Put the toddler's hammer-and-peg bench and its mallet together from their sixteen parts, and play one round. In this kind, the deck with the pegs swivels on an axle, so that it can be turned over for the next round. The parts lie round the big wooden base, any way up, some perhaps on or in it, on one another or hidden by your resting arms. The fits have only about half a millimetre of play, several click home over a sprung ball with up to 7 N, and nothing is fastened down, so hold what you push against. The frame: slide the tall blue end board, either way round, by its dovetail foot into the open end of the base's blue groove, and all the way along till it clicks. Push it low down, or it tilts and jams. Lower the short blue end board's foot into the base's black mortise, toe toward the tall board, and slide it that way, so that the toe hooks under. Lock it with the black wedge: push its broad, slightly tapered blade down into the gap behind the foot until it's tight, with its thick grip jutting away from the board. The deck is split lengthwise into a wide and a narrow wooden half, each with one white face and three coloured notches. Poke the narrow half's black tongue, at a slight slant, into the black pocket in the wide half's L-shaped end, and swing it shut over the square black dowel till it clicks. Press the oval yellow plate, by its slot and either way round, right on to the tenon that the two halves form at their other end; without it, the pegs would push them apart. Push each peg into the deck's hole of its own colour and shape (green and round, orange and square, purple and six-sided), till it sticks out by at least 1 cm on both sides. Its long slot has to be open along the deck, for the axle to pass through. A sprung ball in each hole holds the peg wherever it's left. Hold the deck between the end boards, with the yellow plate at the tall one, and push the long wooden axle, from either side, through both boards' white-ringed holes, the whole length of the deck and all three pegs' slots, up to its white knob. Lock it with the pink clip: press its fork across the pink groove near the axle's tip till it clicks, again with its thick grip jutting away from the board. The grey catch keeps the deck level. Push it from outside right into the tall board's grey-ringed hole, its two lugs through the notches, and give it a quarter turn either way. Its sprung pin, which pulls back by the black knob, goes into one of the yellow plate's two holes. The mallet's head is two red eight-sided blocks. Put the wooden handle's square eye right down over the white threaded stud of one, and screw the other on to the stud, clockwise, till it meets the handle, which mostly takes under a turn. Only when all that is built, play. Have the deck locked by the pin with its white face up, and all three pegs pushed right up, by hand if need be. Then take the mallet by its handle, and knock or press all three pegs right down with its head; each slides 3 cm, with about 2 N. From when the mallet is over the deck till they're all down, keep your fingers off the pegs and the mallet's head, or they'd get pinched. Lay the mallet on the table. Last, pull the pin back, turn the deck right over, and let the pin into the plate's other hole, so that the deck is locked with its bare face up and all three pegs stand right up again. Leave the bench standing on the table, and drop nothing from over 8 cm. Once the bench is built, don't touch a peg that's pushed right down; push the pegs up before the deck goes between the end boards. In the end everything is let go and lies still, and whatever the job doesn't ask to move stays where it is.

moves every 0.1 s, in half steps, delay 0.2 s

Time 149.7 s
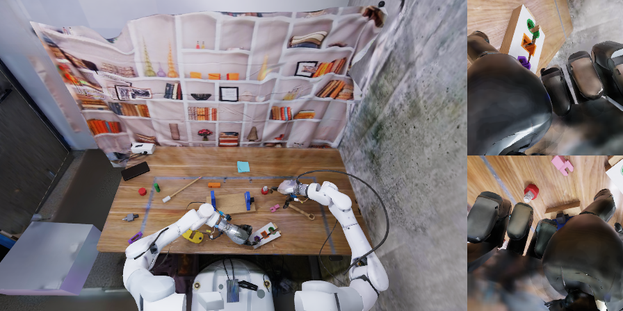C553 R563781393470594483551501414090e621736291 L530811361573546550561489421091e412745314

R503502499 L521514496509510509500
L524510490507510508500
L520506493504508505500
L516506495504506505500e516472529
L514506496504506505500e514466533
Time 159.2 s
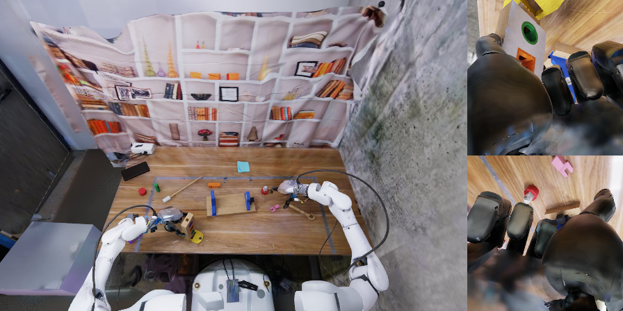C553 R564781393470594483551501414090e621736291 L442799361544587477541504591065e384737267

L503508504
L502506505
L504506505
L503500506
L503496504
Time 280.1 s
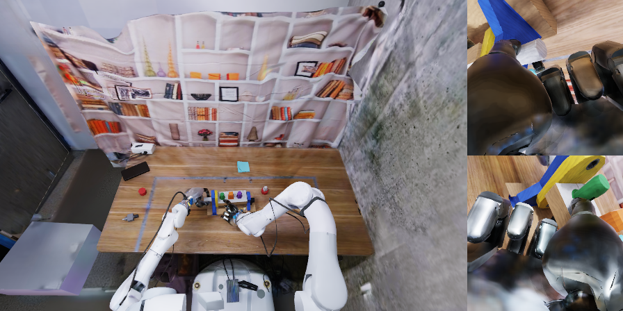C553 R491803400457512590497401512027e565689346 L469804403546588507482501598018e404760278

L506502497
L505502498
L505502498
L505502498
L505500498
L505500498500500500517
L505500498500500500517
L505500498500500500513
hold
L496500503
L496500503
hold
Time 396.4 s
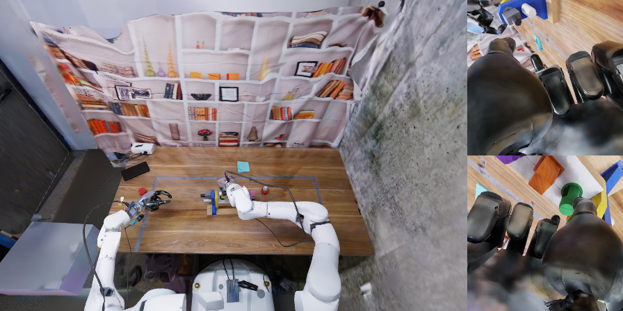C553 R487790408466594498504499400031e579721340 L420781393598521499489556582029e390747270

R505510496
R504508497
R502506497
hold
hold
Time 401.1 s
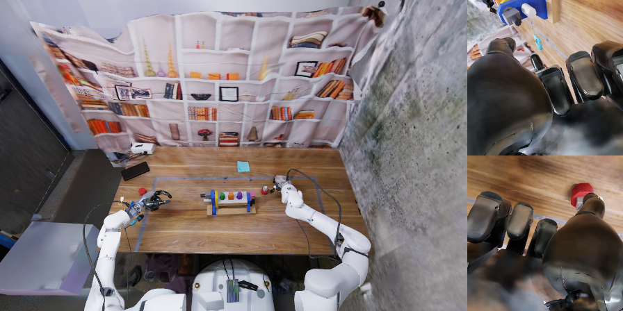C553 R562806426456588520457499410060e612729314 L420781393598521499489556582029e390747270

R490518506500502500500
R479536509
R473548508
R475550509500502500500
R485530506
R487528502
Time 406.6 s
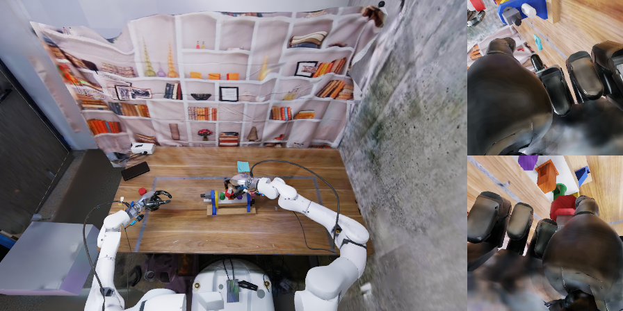C553 R496776398443578475543502410040e610722321 L420781393598521499489556582029e390747270

R493530427503474495490
R495520451501484498490
R502526455501484498490
R509536450503480495490
R512546438502476492490
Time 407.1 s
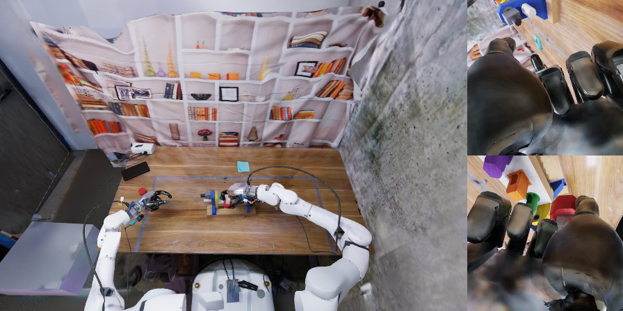C553 R496781386449580468557504418040e612722319 L420781393598521499489556582029e390747270

R515552444502474492490
R517558450502474492490
R519558458502476492490
R514562467501478494490
R509568475501480494490
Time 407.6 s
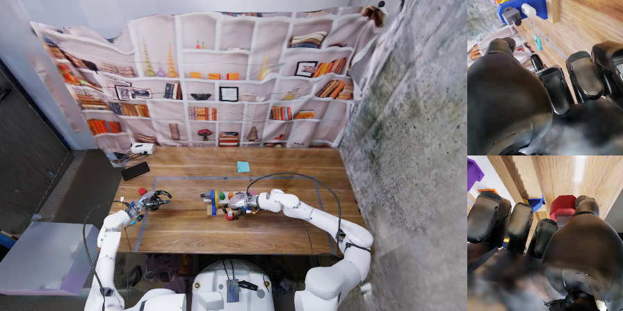C553 R499794373463584461574501433040e612723317 L420781393598521499489556582029e390747270

R509570480502482492490e480508519
R504544484500488496490e485502515
R502534492500490496490
R501534498502492497490
R499534497501494498490
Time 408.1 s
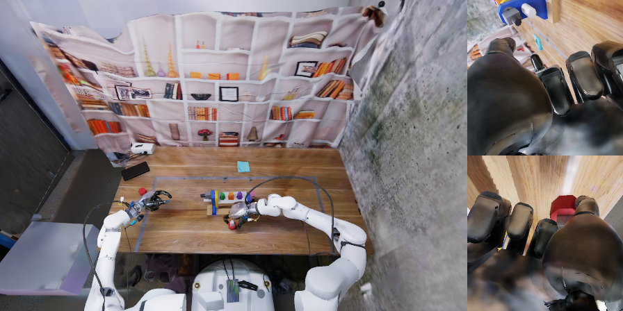C553 R502808369474587458582498443040e609726320 L420781393598521499489556582029e390747270

R498528495500496500490
R498524495500496500490
R498520495498496499490
R499516497499496497490
R499514497
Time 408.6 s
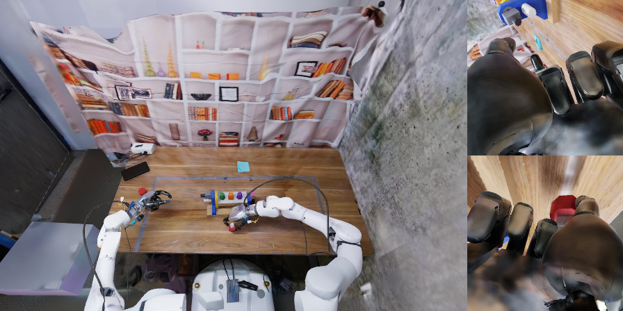C553 R502814369476587458584497446040e607727321 L420781393598521499489556582029e390747270

R499514497500496500490
R497516496
R497510496
R497504496
hold
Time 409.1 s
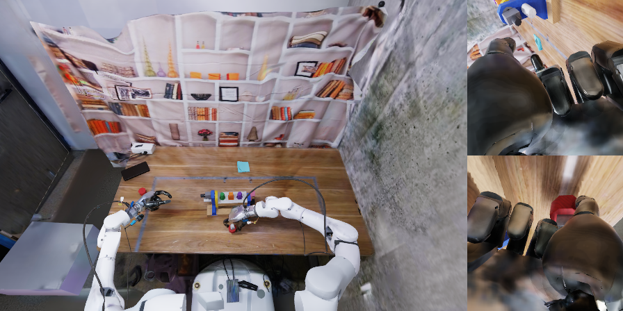C553 R502817368477588457585496448040e605729322 L420781393598521499489556582029e390747270

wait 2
R497508498501498498490
R497518498
R497520496
R499518497
R500514500
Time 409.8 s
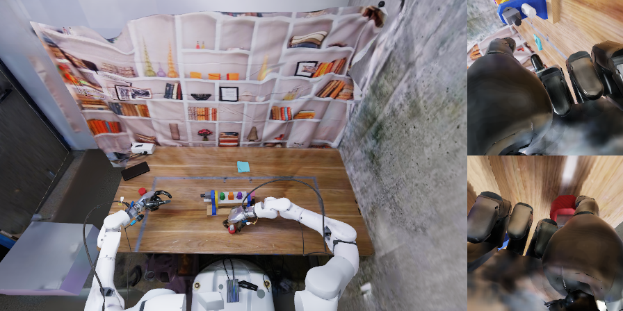C553 R501820368478588458586496448040e604729322 L420781393598521499489556582029e390747270

R500514500500498500490
R500514500
R499514497
R499508497
R499504497
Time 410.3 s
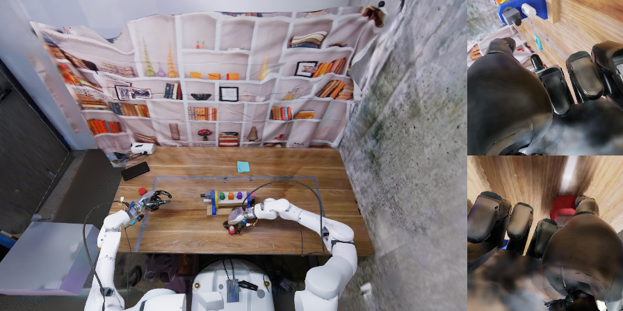C553 R501823368479588457586496449040e602731323 L420781393598521499489556582029e390747270

hold
hold
R500500500500500500515
R500500500500500500515
R500500500500500500515
hold
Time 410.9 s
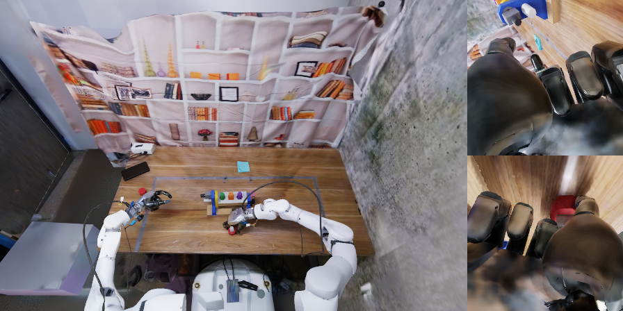C553 R501823368479588457586496449047e602731323 L420781393598521499489556582029e390747270

hold
hold
R503484504
R503468506
R505454512
R505450516
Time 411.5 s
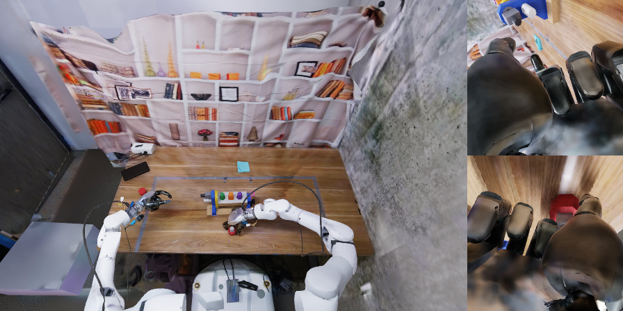C553 R502821368479588457586496449050e604730322 L420781393598521499489556582029e390747270

R531450522515498494486
R558448528530498487486
R571454528533502486494
R565458523532504488500
R547472515521504491500
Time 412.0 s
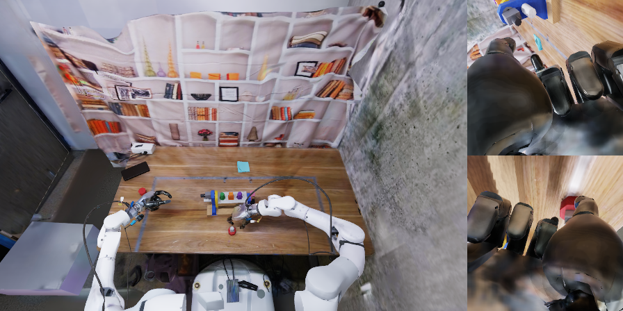C553 R511811373485594471586498449038e611724318 L420781393598521499489556582029e390747270

R545476514519506495500
R557478521525510491500
R549482516519510495500
R545484509518514496500
R558484519524520495500
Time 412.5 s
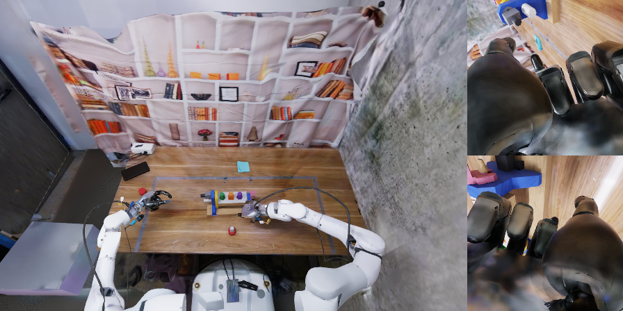C553 R524806378491599491583502444038e621718308 L420781393598521499489556582029e390747270

R545490509516514495500
R544492507514516496500
R556490518518524496500
R570492518518532496500
R567498512514534496500
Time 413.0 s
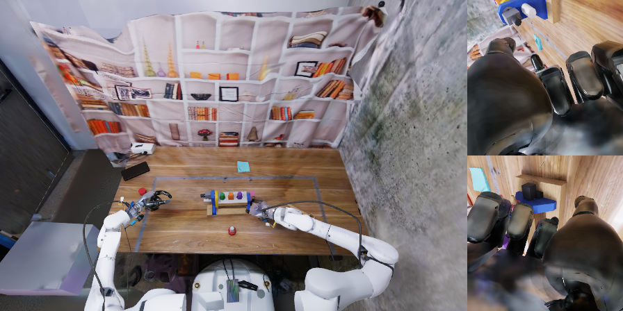C553 R537802383496599510573510432038e626716299 L420781393598521499489556582029e390747270

R561502509511534497500
R560504511511536497500
R558506512508536498500
R554508510503536499500
R550508512503536499500
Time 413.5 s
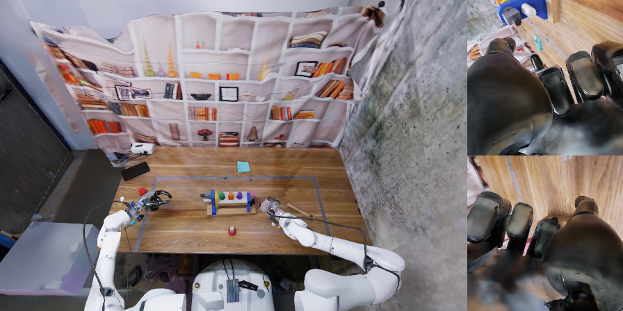C553 R553802388504597522549517414038e628717293 L420781393598521499489556582029e390747270

R549506516503536499500
R548510513500538500500e484520528
R549510516498538499500e481520533
R545508518497536498500
R546506521497536498500
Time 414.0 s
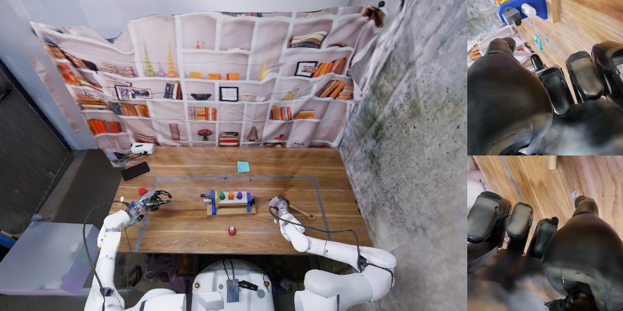C553 R567804392512597520519518403038e625722297 L420781393598521499489556582029e390747270

R543508522496536500500
R545506523496538500500
R544506524494538499500
R544506524494536499500
R543508526492536498500
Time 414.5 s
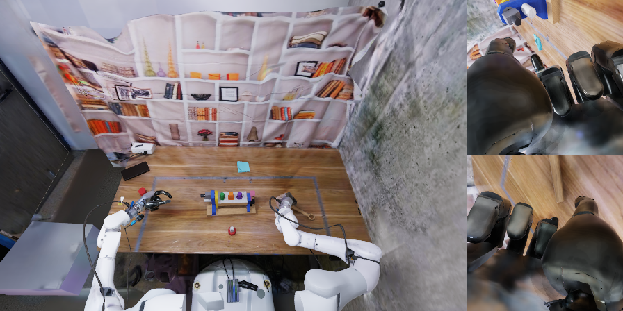C553 R578807395519598509487512402038e618728306 L420781393598521499489556582029e390747270

R544508524492536498500
R537508523492534498500
R534508521492528498500
R527508517494522499500
R516500511498512499500
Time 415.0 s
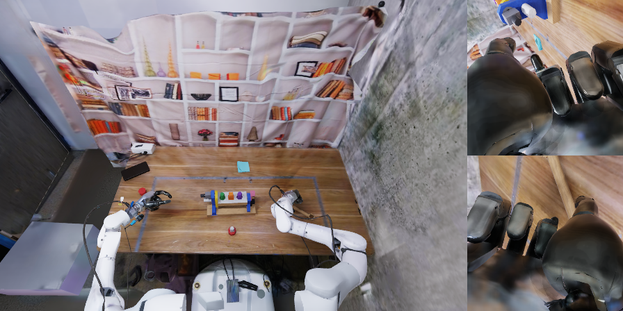C553 R588811399521598495460504409038e611731315 L420781393598521499489556582029e390747270

R511502509497510498500e486492522
R512504507497512498500e482492524
R515502511497512498500
R514504508496512500500
R512504507496510500500
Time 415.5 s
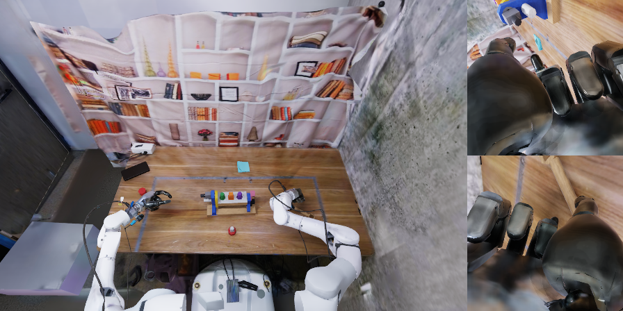C553 R592812401522597489450502413038e606731320 L420781393598521499489556582029e390747270

R511504509498510499500
R510502508498508499500
R505500503e493490512
R501496503e497488510
R502494505
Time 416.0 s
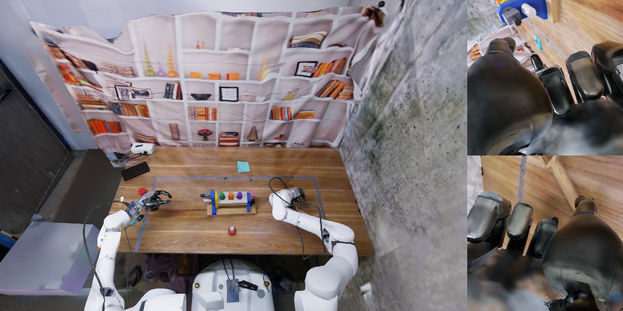C553 R594814402521597485444499417038e603731322 L420781393598521499489556582029e390747270

R498496503
hold
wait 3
R504520497500504500500
R507536495
R508536493498504499500
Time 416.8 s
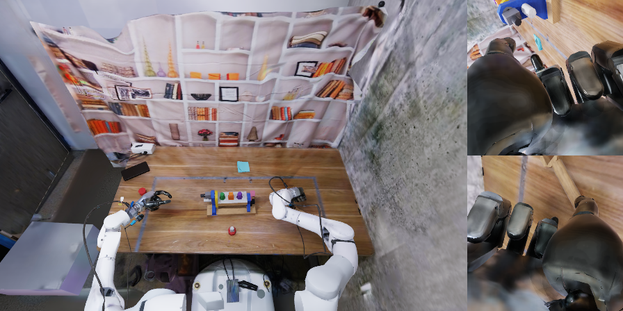C553 R594814403521597486443500417038e602730323 L420781393598521499489556582029e390747270

R508530493
R506524497
R507522495
R506520497
R506518497
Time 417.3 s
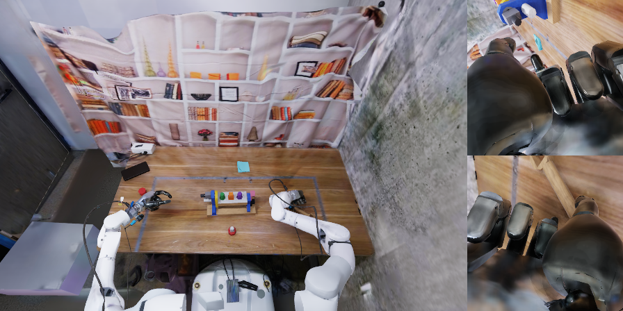C553 R596821401522596485442500418038e600734322 L420781393598521499489556582029e390747270

R505516496
R504514497e495500504
R503510499500502500481e495498504
R503504502501500498481
R502506501501500498492
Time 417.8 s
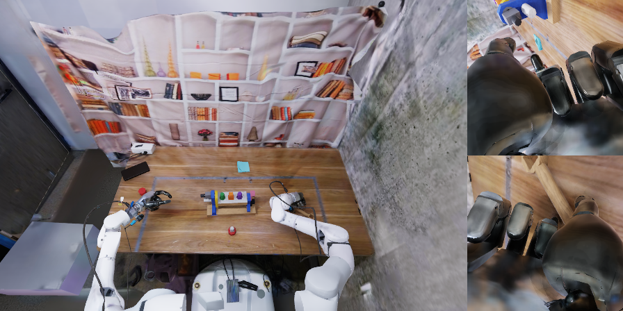C553 R596825401521596484442499419028e600735322 L420781393598521499489556582029e390747270

R503508499
R503506499500500500481
R503504499500500500482
R501502498500500500486
R504502497500500500486
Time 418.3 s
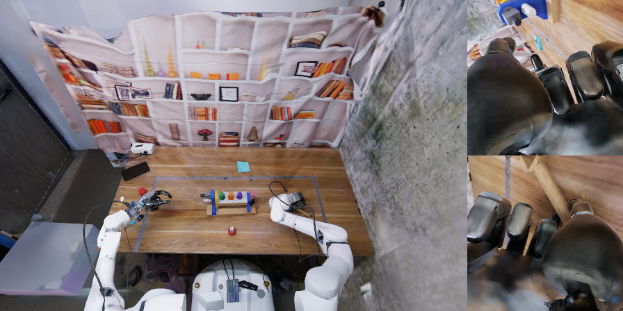C553 R596825401521597485442500419017e599735322 L420781393598521499489556582029e390747270

R504502497500500500486
R504502497
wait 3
R501480498 L476512514500500516532
R501456498 L454524529499500531532
R499436506 L442524539500498537517
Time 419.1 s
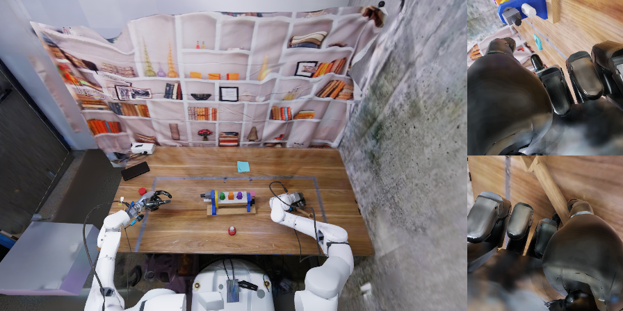C553 R597825400521596484441499419017e600734322 L419783393597525498487556582044e390746272

R498430512 L445524540502500538500
R497432510 L446526539502500538500
R497432510 L445524540502500538500
R497456510e508462514 L446524539502500538500
R499480511e501474514 L446526539500500537500
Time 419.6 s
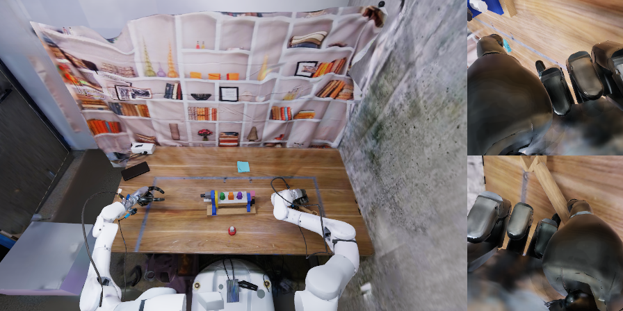C553 R597811400521596484441499419016e604727323 L404791402583556499469548582059e387741279

R501490507 L446526539500500537500
R496492507 L446524539502500538500
R494494506 L448524540502500538500
R496494507 L449526538500500537500
R497494505 L449526538500500537500
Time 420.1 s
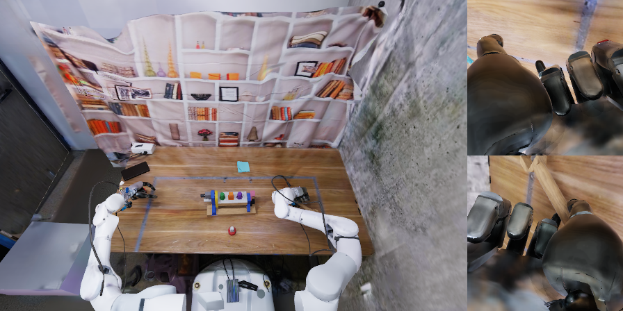C553 R597809400521596484441500419016e605723325 L390798411560580500454534582059e387737288

R498496503e497486510 L448526540500500537500
Re496484511 L451528539500500537500
R501496503 L451528539500500537500
L475516525500500521500
L478514522500500516500
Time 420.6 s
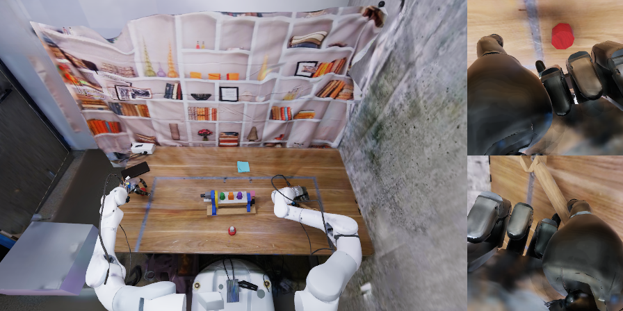C553 R597808401521597485442500419016e605722326 L376806420529596499445517582059e390735296

L467516523502500522500
L468518524501500523500
Re495486509 L485510515499500513500
Re494486510 L489508512500500509500
R498498503 L482508513500498512500
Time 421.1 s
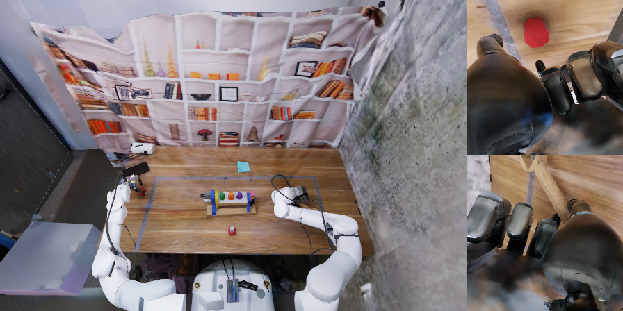C553 R597809400521597484441499419016e605721326 L370809425514599500444508582059e393735302

L484510512500498512500
L490508510500500509500
L488508509501500507500
L488506509501500507500
L491506509501500507500
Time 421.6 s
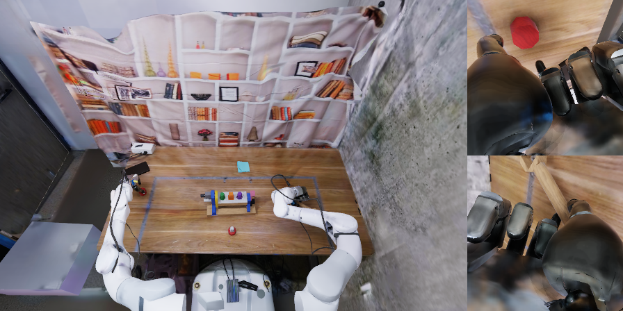C553 R597809401521596485442500419016e604719327 L366811427505600500443503582059e395735305

Re495488509 L491506509500500509500
Re496488507 L494504506
R501496503
hold
R500502496
